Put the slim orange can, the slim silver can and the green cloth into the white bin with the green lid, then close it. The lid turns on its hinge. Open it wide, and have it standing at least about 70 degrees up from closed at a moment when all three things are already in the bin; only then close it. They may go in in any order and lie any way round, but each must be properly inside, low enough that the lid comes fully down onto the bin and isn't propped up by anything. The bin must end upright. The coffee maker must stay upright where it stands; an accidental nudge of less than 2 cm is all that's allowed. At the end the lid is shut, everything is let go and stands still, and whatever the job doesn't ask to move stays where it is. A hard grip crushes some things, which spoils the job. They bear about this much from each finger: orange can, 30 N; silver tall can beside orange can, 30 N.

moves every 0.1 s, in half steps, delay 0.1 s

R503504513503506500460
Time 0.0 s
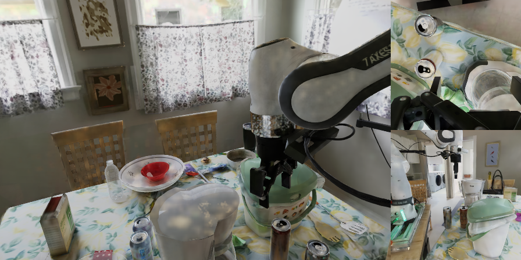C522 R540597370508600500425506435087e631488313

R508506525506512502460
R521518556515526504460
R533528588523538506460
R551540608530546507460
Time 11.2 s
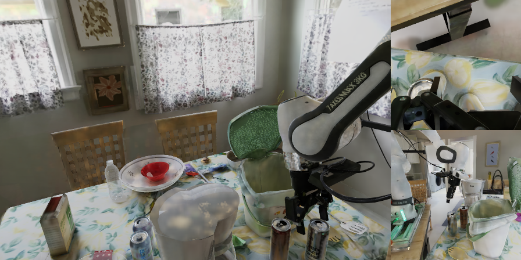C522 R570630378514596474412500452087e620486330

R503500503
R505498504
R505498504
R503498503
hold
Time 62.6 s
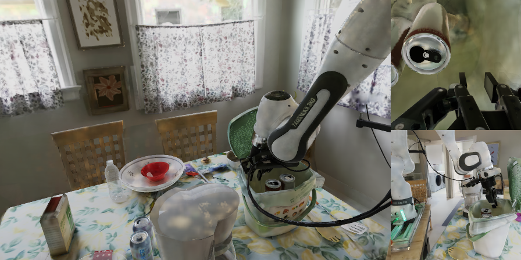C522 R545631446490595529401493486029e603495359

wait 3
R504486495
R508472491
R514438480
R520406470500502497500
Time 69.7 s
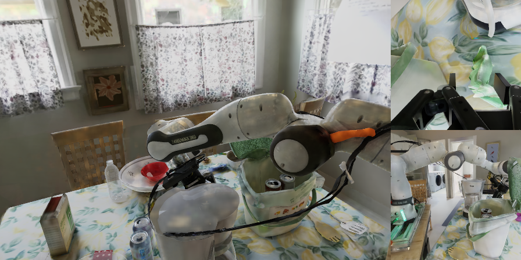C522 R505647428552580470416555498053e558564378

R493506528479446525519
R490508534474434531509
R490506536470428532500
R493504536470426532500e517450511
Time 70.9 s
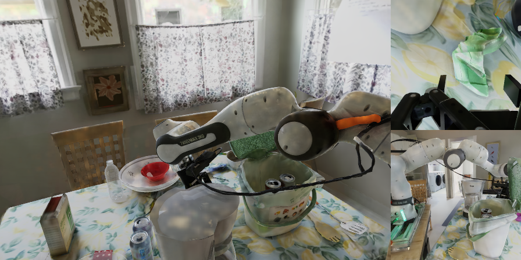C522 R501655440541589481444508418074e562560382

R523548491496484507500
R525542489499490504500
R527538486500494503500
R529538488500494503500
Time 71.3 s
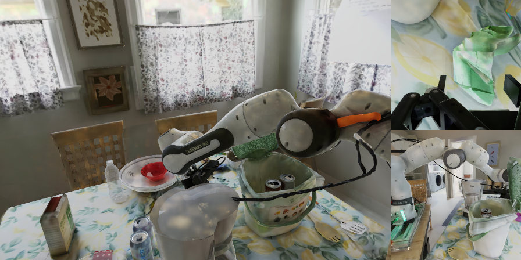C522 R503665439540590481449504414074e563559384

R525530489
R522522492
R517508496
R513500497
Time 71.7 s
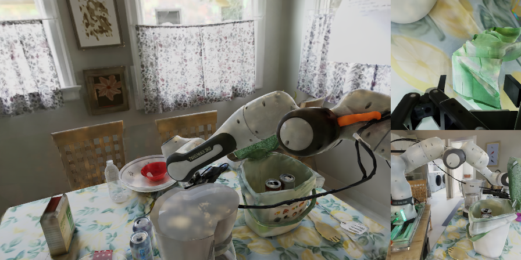C522 R505670438540590481450504413074e564559384

R508494499
R508492499
R507492501
R507492501
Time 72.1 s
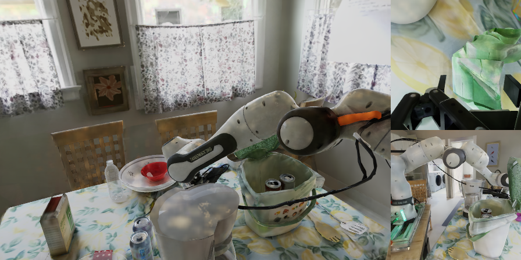C522 R506671438540590481450504413074e565558385

R511496496
R515502489
R516510484
R511514483
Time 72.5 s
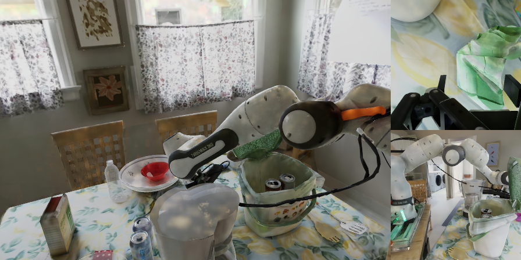C522 R506668439538591483451504413074e566555385

R506512490
R503508497
hold
R496500505
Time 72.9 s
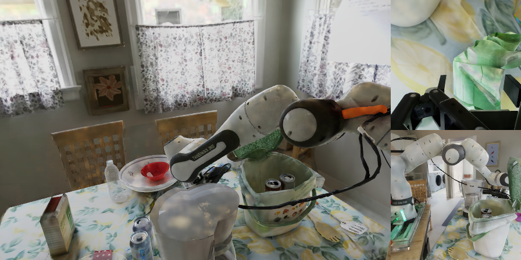C522 R507670437539590482451504413074e566554385

R496498505
R496498505
R496500505
R497500503
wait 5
R500502500500500500487
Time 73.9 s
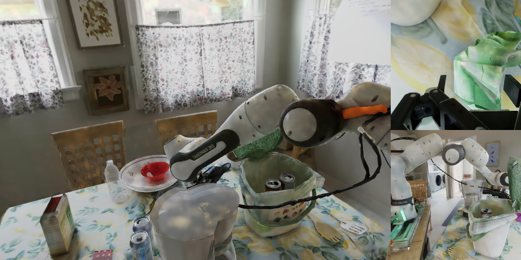C522 R507670437539591482451504413074e566554385

R500502500500500500487
R500502500500500500477
R500500500500500500488
R500500500500500500477
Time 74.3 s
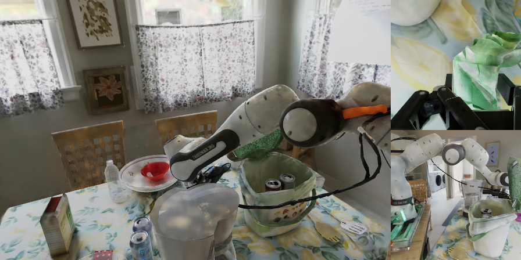C522 R507670437539591482451504413055e566554385

R500498500500500500488
R500496500500500500479
R500494500500500500489
R500494500500500500491
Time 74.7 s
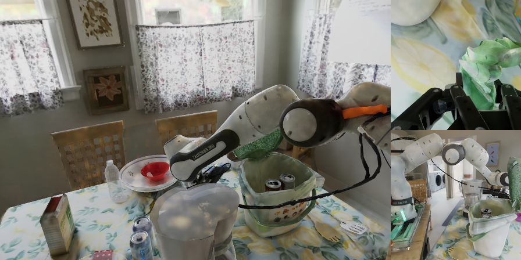C522 R507670437539591482451504413032e566554385

R500494500
R500496500
R500496500
R500496500
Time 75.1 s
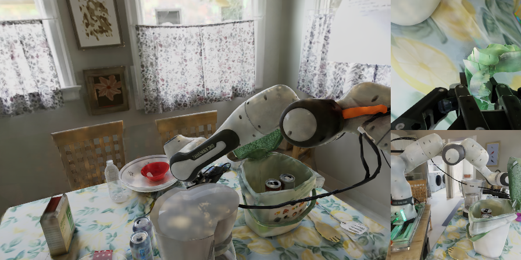C522 R507669438539591482451504413027e566554385

R500496500
R501496498
R501496498
R501496498
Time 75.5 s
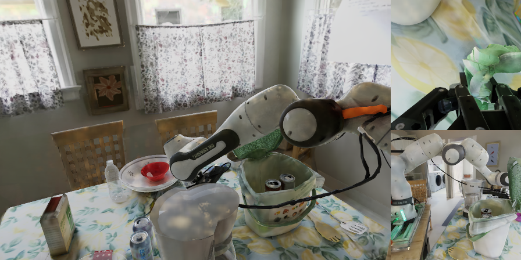C522 R507669438538591483451504413027e566554385

R501496498
R501496498
R501498498
R501498498
R503498497
R503498497
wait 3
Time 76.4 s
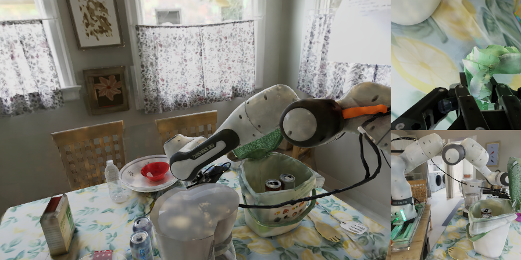C522 R507669438538591483451504413027e566554385

hold
hold
hold
R500500497500500500472
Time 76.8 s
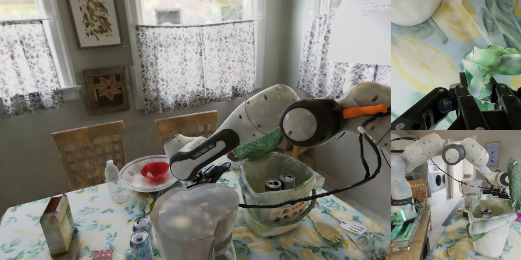C522 R507669438539591482451504413027e566554385

R500500497500500500472
R500500497500500500475
R498500499500500500485
R498500499500500500488
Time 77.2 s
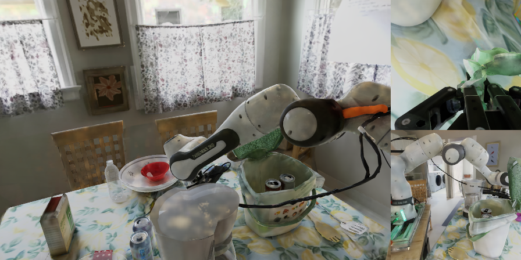C522 R507669438539590482451504413011e566554385

R498500499500500500488
R500500500500500500488
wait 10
R499486502
R497472500
R496444502
R494420501
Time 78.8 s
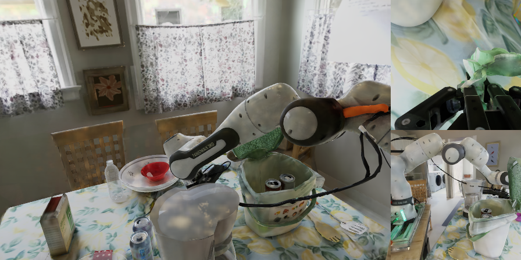C522 R507667438539591483451504413011e566553385

R493404496
R492394494500502503490
R495386488501504508490
R498380483504508514490
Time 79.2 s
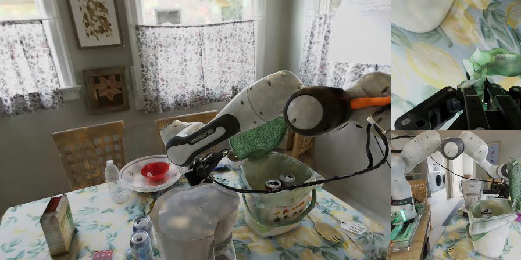C522 R505654440539591484451506413011e567545383

R504370477508512522490
R509362474512516526490
R516360472516516531490
R524362468517518533490
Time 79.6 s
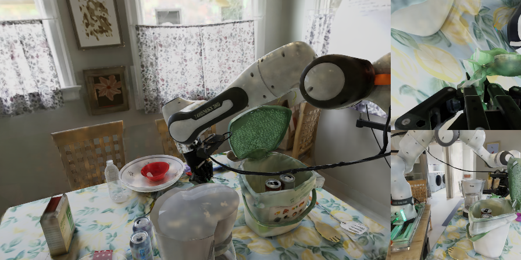C522 R504634439530595487447505415011e574529380

R536368463517518535490
R546376460519518537490
R560384459520518538490
R570390457520518538490
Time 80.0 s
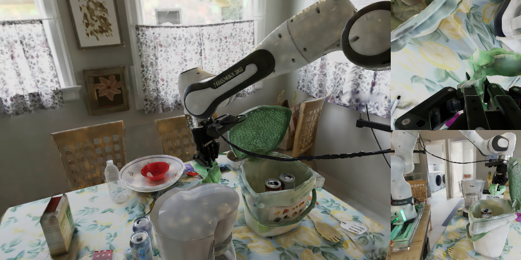C522 R507614436513599493440503420011e587508370

R580398457520516538490
R584402458520514538490
R576416465519510534490
R567426470520508529490
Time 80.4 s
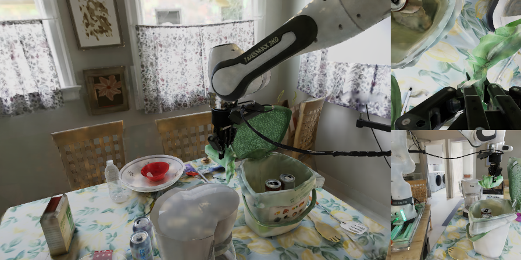C522 R518598431495600501433497426011e601494353

R546448479516506521490
R530462486514504517490
R511478496510500513490
R499488504507498511490
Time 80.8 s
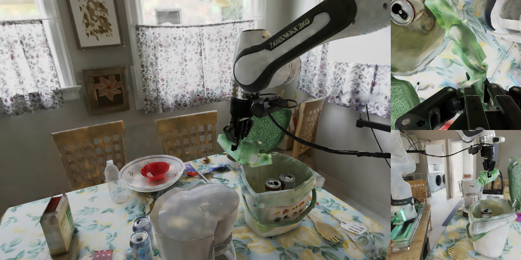C522 R526590427487599507430496429011e609488337

R491494511505498507490
R487496513505498507490
R484494516505496507490
R484494516503496505490
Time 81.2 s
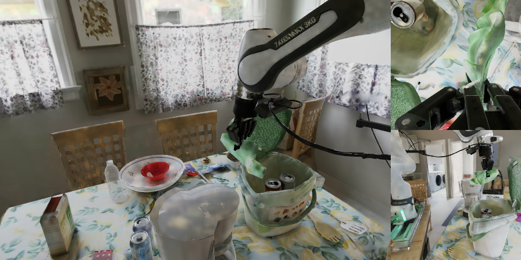C522 R527590426485599508430495429011e610487334

R487494513502498504490
R488496508
R489498507
R490498502
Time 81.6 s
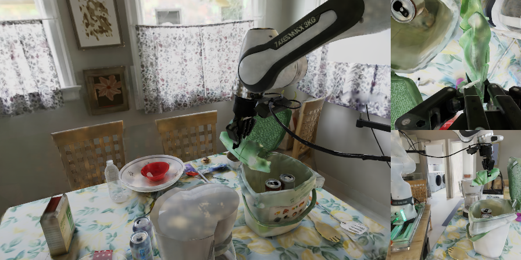C522 R527589428483598510430495428011e610487334

R490500502
R493500502
R496502502
hold
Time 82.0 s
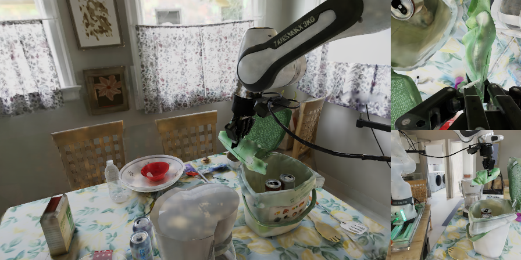C522 R526589428483598510431495428011e610487335

hold
hold
hold
hold
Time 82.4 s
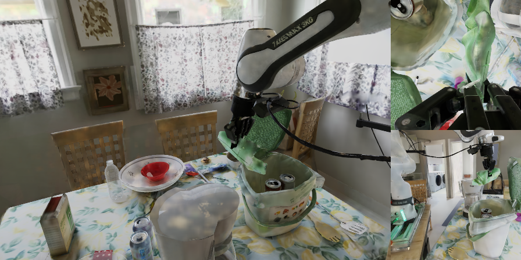C522 R525590428483598509431495428011e609488335

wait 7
R517502501502516501490
R530502507502530501490
R552506512503552503490
R568508515507566504490
R578510519510576503490
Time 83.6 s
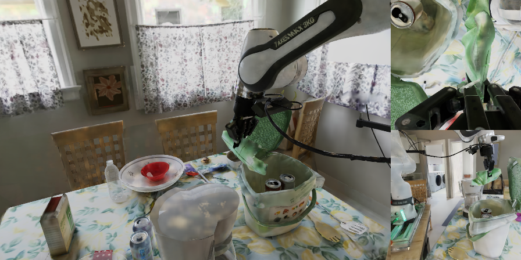C522 R528590429483598510421493440011e610487335

R584512518513580503490
R585512519514580502490
R585512519514580502490
R582516524514580502490
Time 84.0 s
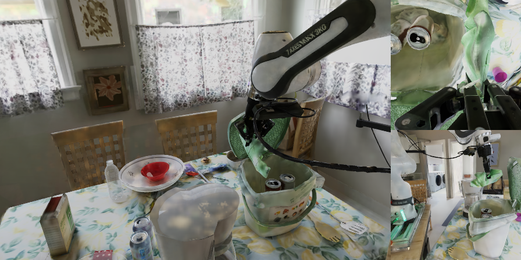C522 R539592433488598518404492475011e612487331

R577518530514580502490
R573524540514580502490
R568528546514578502490
R563534555513578500490
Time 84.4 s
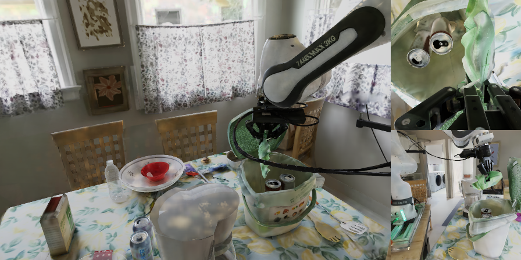C522 R551594437497597525401493515011e612487329

R555542565513576500490
R544546568512572502490
R535546574510568503490
R520538564509552505490
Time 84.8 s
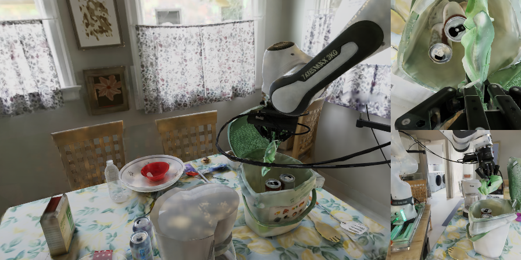C522 R561598445509595528414493551011e611487333

R510530553507538504490
R500520534506522502490
R495512519504512501490
R492506509
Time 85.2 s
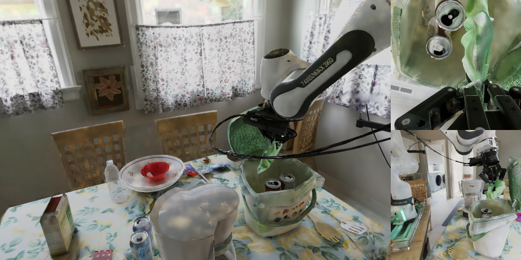C522 R564602451513595529426490567011e611488341

R492502506
R495502506
R496504505
R497504503
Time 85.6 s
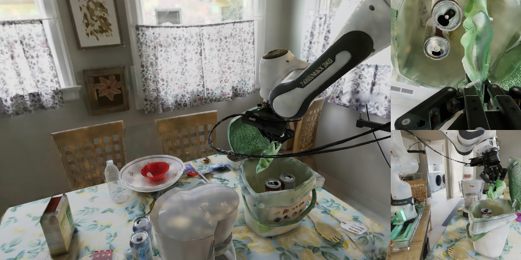C522 R564602452513595529427489568011e611489342

R497504503
R497502503
hold
hold
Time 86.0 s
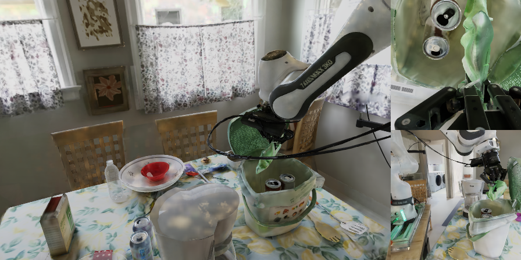C522 R564603452514595530427489568011e611489343

hold
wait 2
R500514500
R500526503
R499548504500502500490
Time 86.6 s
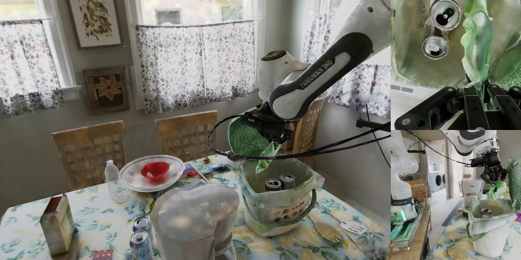C522 R564603453514594530427489568011e611489344

R498566509
R495578512502504501490
R495584512
R496584515
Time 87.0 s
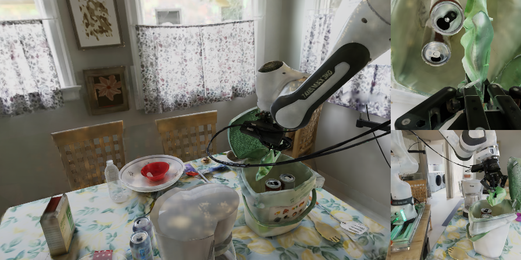C522 R564612453516594530428491569011e611491350

R496582517502504504490
R494576516
R493570515
R491560514
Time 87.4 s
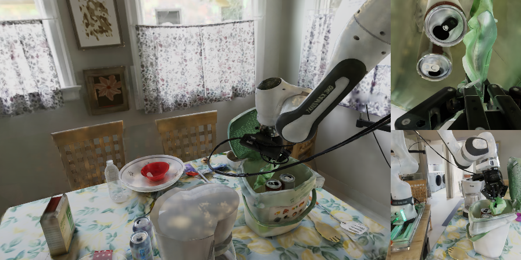C522 R565623455517594530429490570011e611494359

R490552512
R493546512
R493544512
R492538509
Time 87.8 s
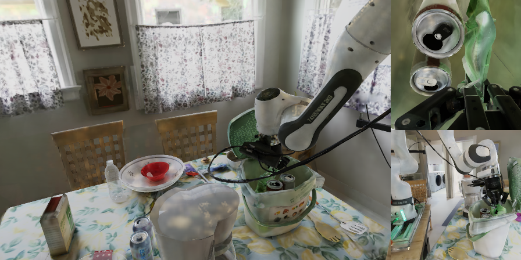C522 R565631456517594530430490571011e611497365

R492534509
R492522506502500501514
R492512504502500501514
R493504502502500501514
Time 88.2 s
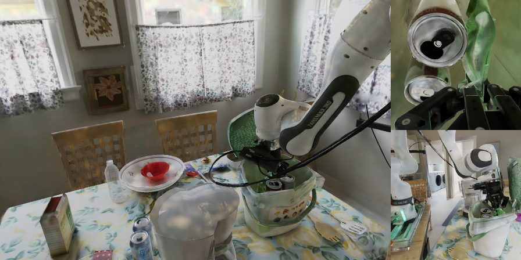C522 R565636457517594529430490571015e611499369

R494502501502500501505
hold
hold
hold
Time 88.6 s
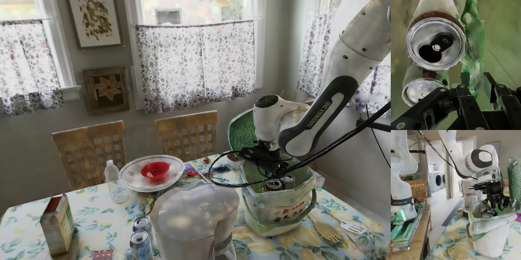C522 R564636457517594530430490571025e610500369

hold
hold
hold
hold
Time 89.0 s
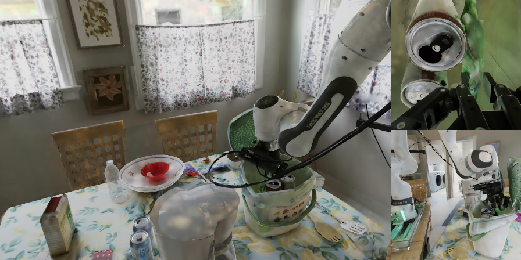C522 R564636457516594530430489571025e610500369

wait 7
R499488494
R498478490
R496460483499500502514
R495442475497500500514
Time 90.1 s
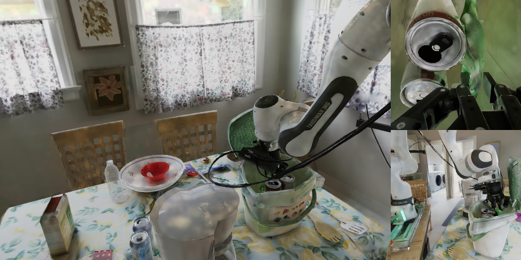C522 R563636458516594530430489571026e610499368

R495424462492498504512
R499412452488496505500
R505414450486496504500
R513420451485496503500
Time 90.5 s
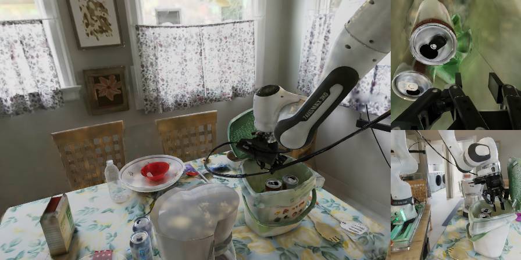C522 R560627455512595529431487571039e610496362

R516440456486496501500
R515458460487496500500
R514476470490496497500
R513490475491498498500
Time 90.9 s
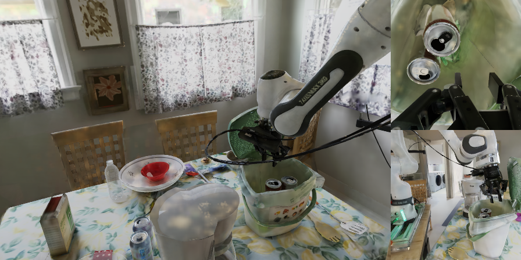C522 R560618451509596525430488570039e611492354

R510496479491498498500
R510498482491498498500
R508496484493498496500
R507496485494498498500
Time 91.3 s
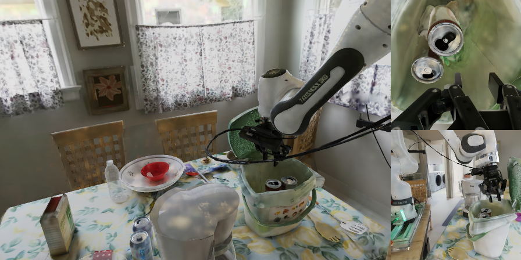C522 R561617450509597524430489570039e611491352

R505494488
R505494491
R504496495
hold
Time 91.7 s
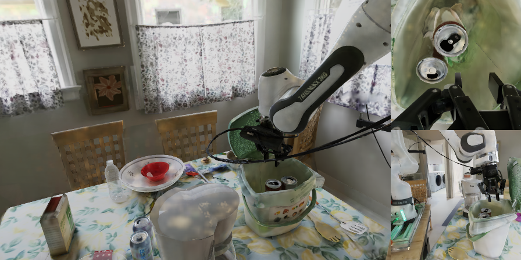C522 R561617449510597522429491570039e611491351

hold
hold
hold
hold
R499488494496500502540
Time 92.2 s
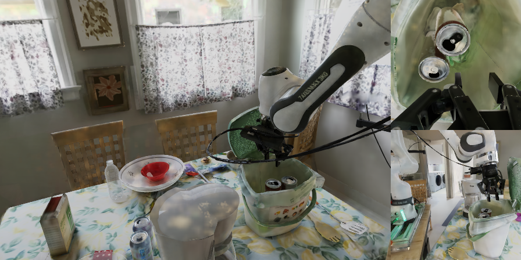C522 R562617448510597522429491570039e611491350

R501476490495500503540
R505438473488498508540
R508402460484496510535
R509370452480494512526
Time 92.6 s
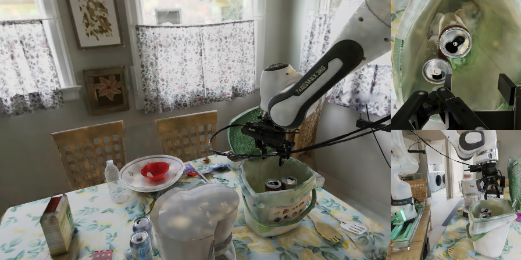C522 R562613446507598517429493570067e611490347

R508348450478492513516
R503340466479492516506
R498340483477492518500
R489344509477494518500
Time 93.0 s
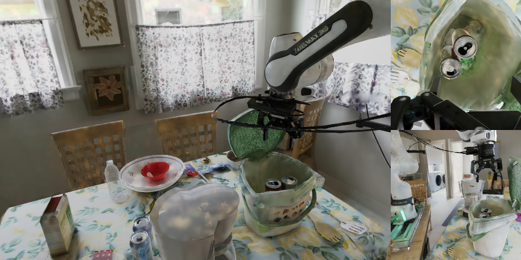C522 R563592438499600505428496569088e611487333

R478348529476494516500
R469372555478494513500
R462394573481496513500
R458434597484498510500
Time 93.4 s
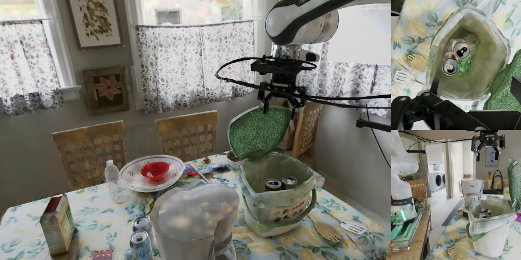C522 R561569439492600496426497567088e612487332

R455466613486500507500
R454490626489500504500
R456502633493502499500
R465520620495504496500
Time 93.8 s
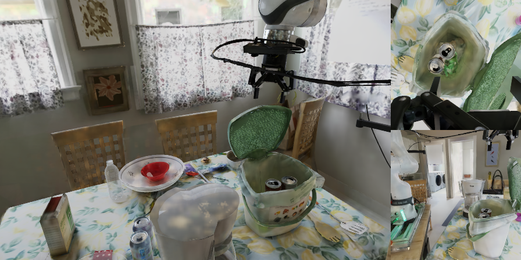C522 R555561450487599491424496565088e612489346

R472534602497506495500
R484554575498506493500
R494568555499508492500
R499576541501508493500
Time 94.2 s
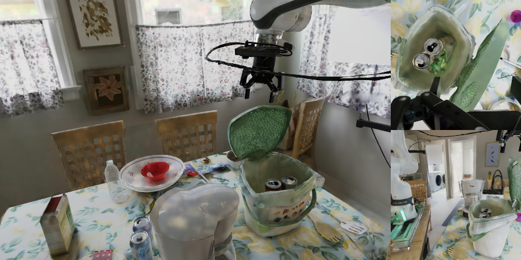C522 R550565460486598488423496564088e611494360

R500578537504508493500
R504568532505508494500
R507558529506508492500
R509540526506506492500
